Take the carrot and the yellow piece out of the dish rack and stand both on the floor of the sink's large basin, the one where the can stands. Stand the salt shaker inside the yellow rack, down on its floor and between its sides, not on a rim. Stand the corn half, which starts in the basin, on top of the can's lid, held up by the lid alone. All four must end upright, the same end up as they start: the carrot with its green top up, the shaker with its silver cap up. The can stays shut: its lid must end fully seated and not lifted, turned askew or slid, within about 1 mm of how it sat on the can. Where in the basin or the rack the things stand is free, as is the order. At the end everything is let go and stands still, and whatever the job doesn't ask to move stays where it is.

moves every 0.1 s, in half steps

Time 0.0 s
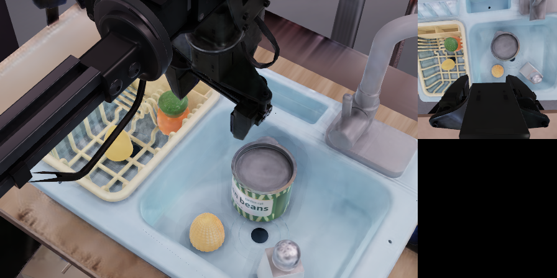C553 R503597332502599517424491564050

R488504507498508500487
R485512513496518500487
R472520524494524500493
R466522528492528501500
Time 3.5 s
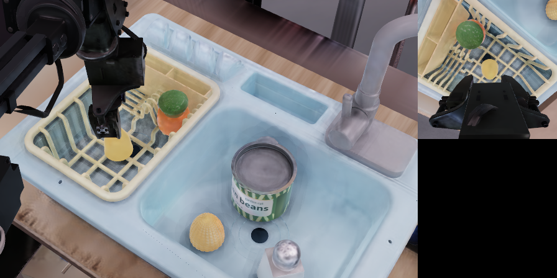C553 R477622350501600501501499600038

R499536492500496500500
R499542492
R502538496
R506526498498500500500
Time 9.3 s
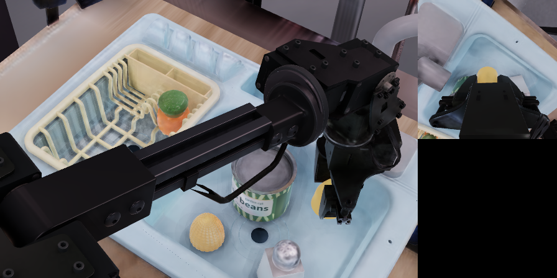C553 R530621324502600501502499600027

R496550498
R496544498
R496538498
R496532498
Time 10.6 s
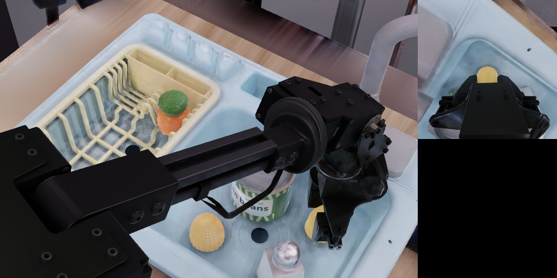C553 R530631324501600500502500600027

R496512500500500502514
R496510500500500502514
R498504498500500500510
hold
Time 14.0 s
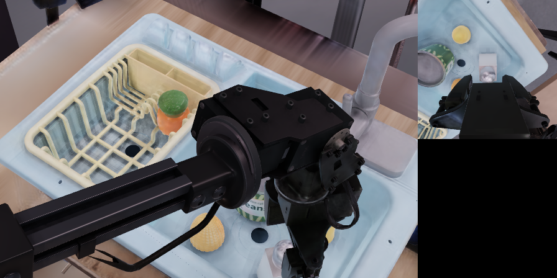C553 R518617310500600501483499599040

hold
hold
hold
R500522500
R502544500498498502500
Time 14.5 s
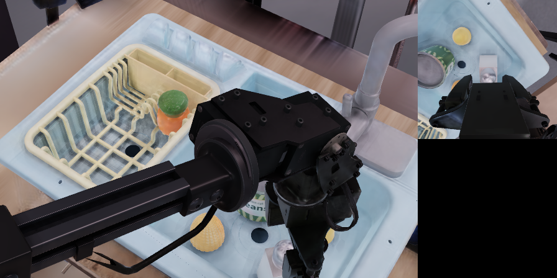C553 R519618310501600502483498598040

R500548498
R500542500
R500532498
R498522498
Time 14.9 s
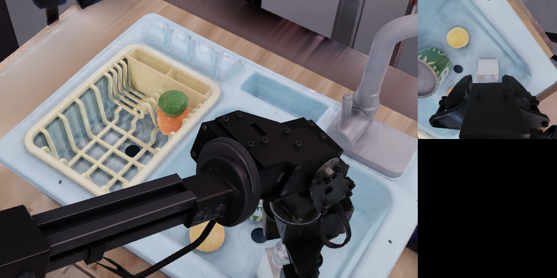C553 R519624310501600502482499598040

R500512500
R500508500
R500506500498500502494
R500506500498500502494
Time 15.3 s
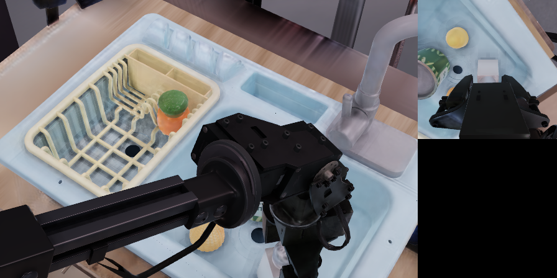C553 R519625310501600501482499598037

R500506500500500500488
R500504500500500500488
R500502500500500500488
R500502498500500500488
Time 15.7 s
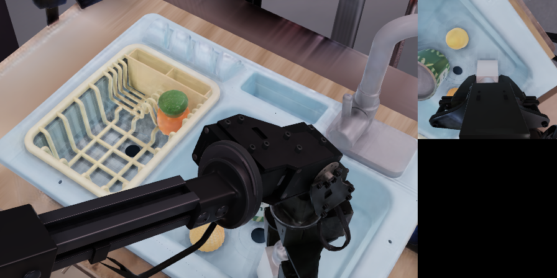C553 R519625310501600502482499598029

R500502498500500500494
R500502498500500500494
R502478500500500498494
R504454502502500498504
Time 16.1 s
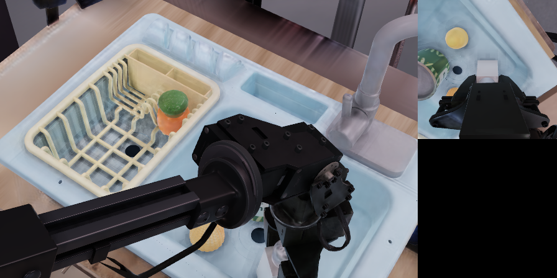C553 R518625310500600500482500598029

R502434500
R504420504
R504442504504500494500
R504472504504500494500
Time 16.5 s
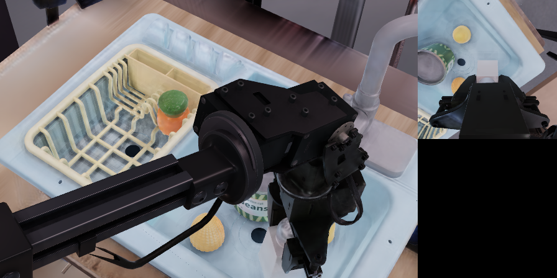C553 R519616310500600500482500598029

R500488502
R500490502
R500490502
R500490502
R502490502
R500494502
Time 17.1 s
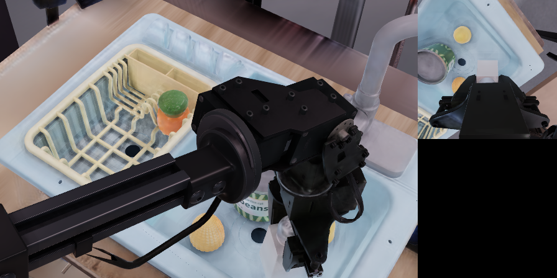C553 R519615310500600501482499598029

hold
hold
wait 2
R487494513500496500500
R472488526500494500500
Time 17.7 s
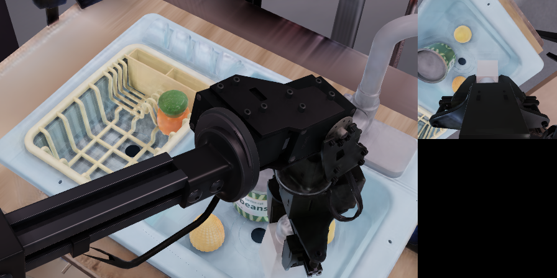C553 R518614311500600501481499598029

R458482537500490500500
R449478546502488500500
R447478548502488500500
R447478548502486500500
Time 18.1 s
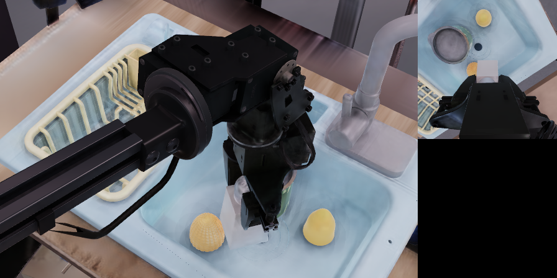C553 R509610318500600501475499597029

R447480546500486500500
R447482546500488500500
R445488548500488500500
R445496548500488500500
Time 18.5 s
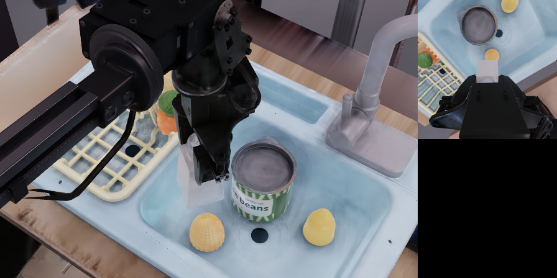C553 R499606327500600501468499595029

R445496548498486500500
R445498546498486502500
R443502548500486502500
R441508548498488502500
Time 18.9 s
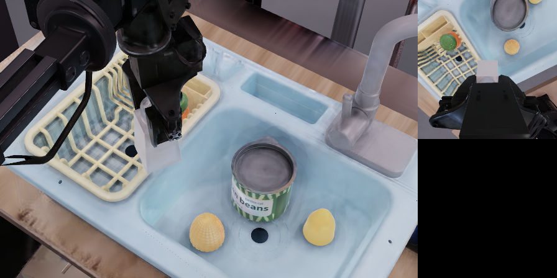C553 R489604335501600503461498592029

R441518550498488502500
R441526550498486500500
R450544537496488502500
R460554529498490502500
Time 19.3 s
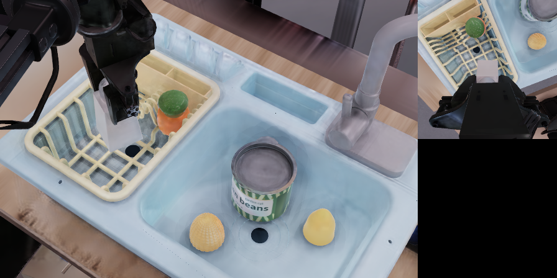C553 R480608343501600503453498588029

R475544514
R484544503494496500500
R492544503
R492544503
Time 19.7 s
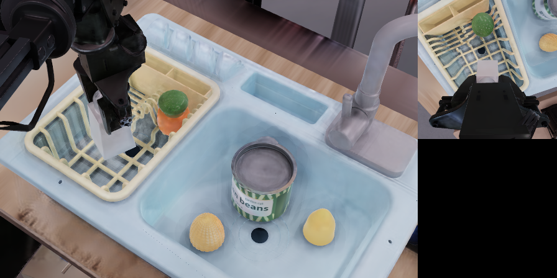C553 R478615345500600503452498588029

R494540500496498502500
R494534500
R494530498
R494522498
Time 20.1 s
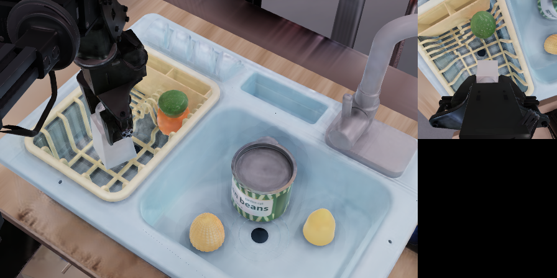C553 R477619345500600502452498588029

R496522498
R496526498
R494528498
R494524498
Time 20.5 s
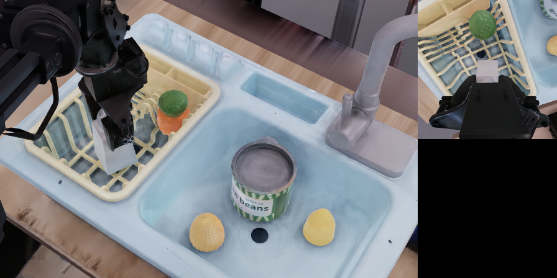C553 R477621345500600502452498588029

R496518498
R496514498
R494512498
R494512498
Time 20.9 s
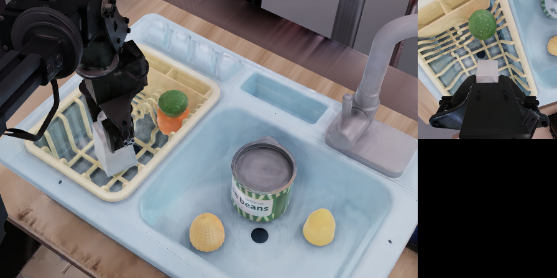C553 R477622345500600502452498588029

R496512498498498500514
R496508500498498500511
R498504500498500500507
hold
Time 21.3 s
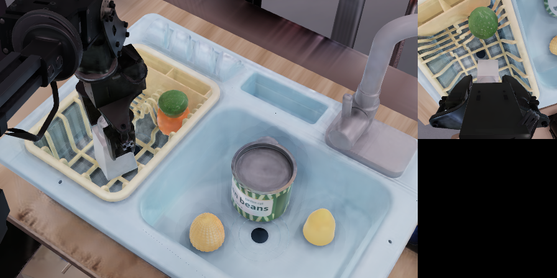C553 R477623345500600501451499587040

hold
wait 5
R502472504502494500500
R505446508504488500500
R519436515504484500494
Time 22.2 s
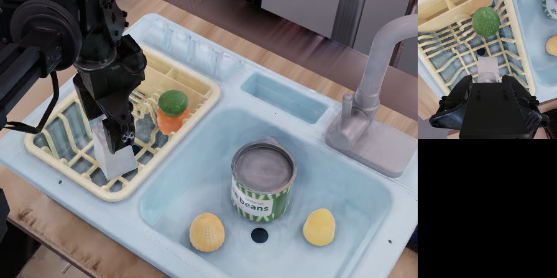C553 R477619345500600499446501584039

R531440518502484500494
R542454521502482500495
R548464523504480500500
R548486525500480500500
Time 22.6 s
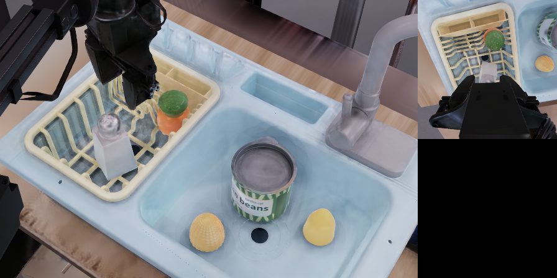C553 R482610350500600502432499574033

R548498527500480500500
R544512525500482500500
R539518519502486500500
R531516514502492500500
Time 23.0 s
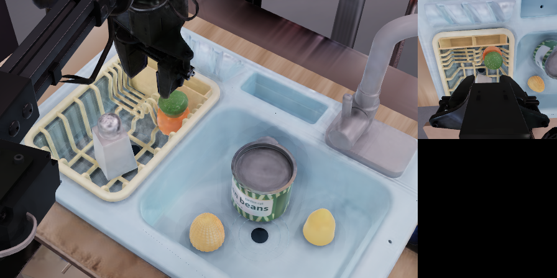C553 R488612354499600501423499564033

R523516510502496500500
R516514505502496500500
R512514503502496500500
R512514501502496500500
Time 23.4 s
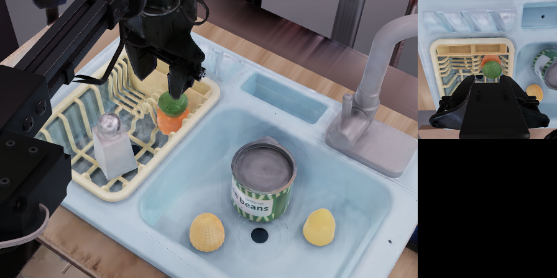C553 R490615356500600502420499561033

R510514499
R512516497498498500500
R512516497
R510512497
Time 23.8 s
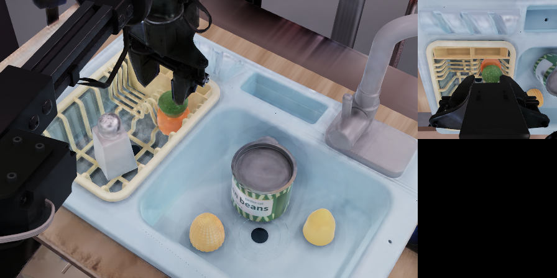C553 R491617356500600501419499559033

R508506497
R508500497
R508500497
R508500497
R506500498
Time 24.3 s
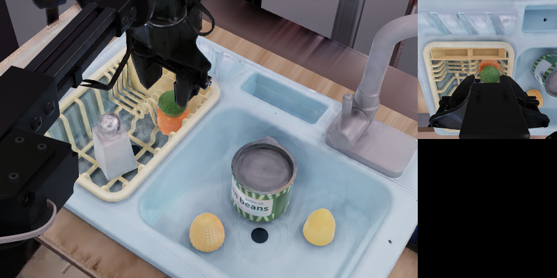C553 R492618356500600501419499559033

hold
hold
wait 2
R500514500
R502528500500498500500
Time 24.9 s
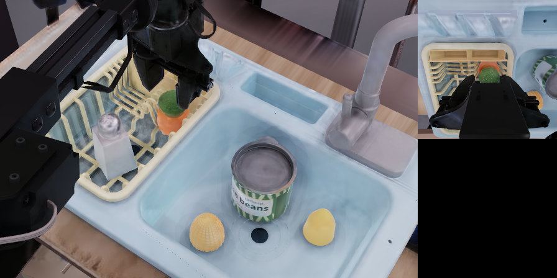C553 R492619356500600502419499559033

R502528498
R502522498498500498500
R500512498
R498504498
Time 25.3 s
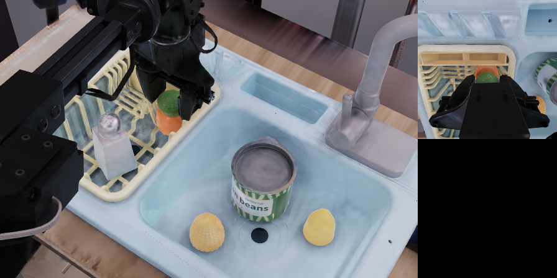C553 R492623356500600502419499559033

R498502500498500500494
R498500502500500500494
R498500500500500500488
R498500500500500500488
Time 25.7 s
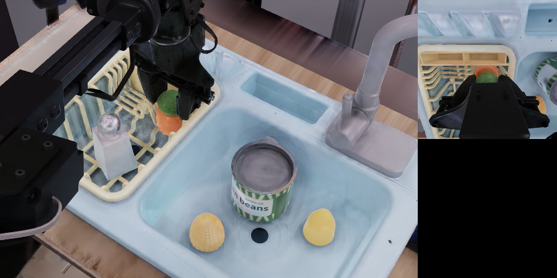C553 R492623355500600502419499559029

R498500500500500500488
R500500502500500500488
R500500500500500500494
R500500500500500500494
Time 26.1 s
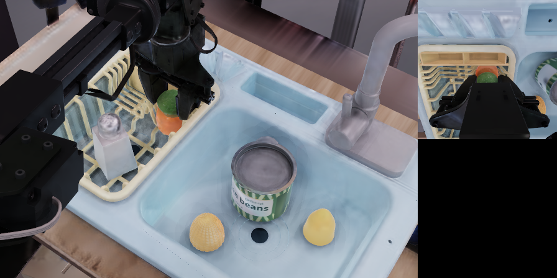C553 R492623355500600502419499559028

R500476502502500500494
R500452504504500498504
R500432504
R502422504
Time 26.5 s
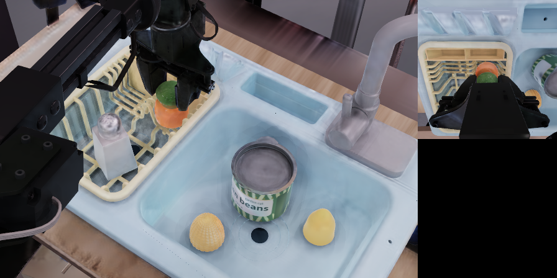C553 R492617355499600499419500559028

R502446502
R502472502
R500488500
R500488500
R500488500
R500488500
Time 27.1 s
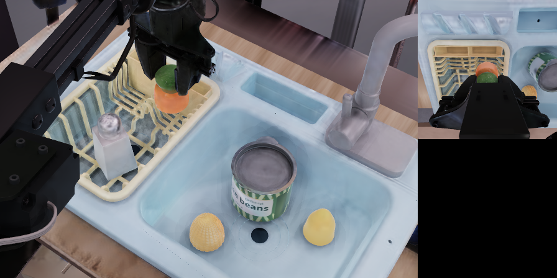C553 R492613356499600501419499559028

R500490500
R500492500
R502496500
hold
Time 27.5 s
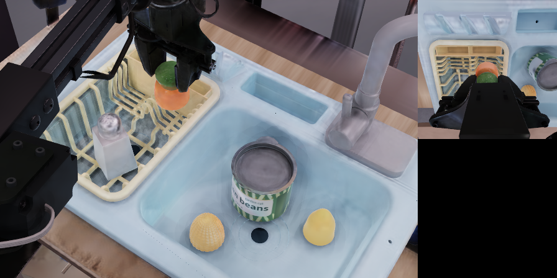C553 R492612356500600501419499559028

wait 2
R502494500
R504490498
R511488479
R515488461496498502500
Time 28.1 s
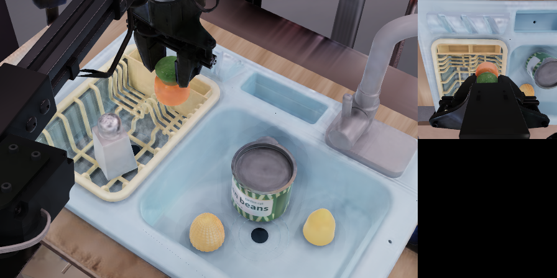C553 R493610354500600502418499558028

R528486442498498502500
R538490433
R531494448500500500500
R531498448
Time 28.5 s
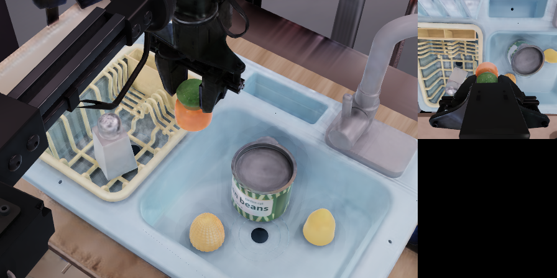C553 R499607344500600501417499556028

R532504440500498500500
R529502450
R529504450500500500500
R530510442
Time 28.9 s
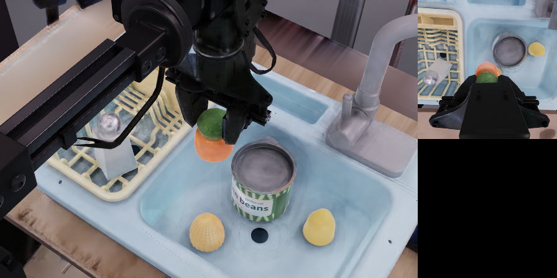C553 R504607334500600501416499554028

R536518433500500502500
R538520433
R534528436500500502500
R532534438
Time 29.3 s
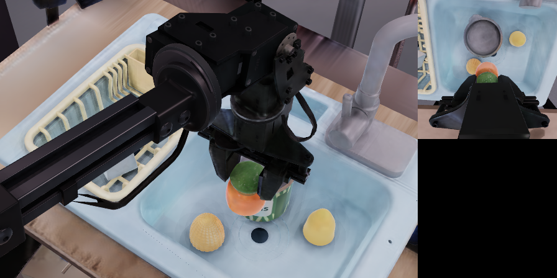C553 R511611322500600502415499552028

R526546446498502502500
R521554456
R512546469498500504500
R507542479
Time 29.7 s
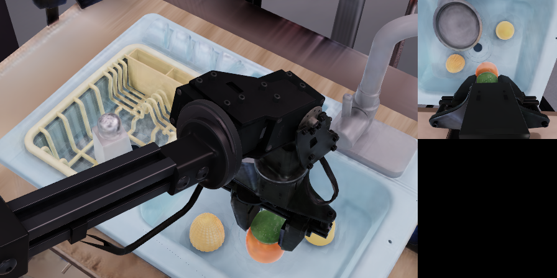C553 R515618315501600502415500552028

R505542486
R501540490
R499536492
R499532492
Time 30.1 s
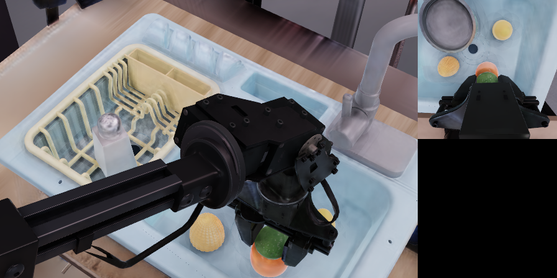C553 R516623314502600503415500552028

R499528492498498504500
R499522492
R498522494
R498524496
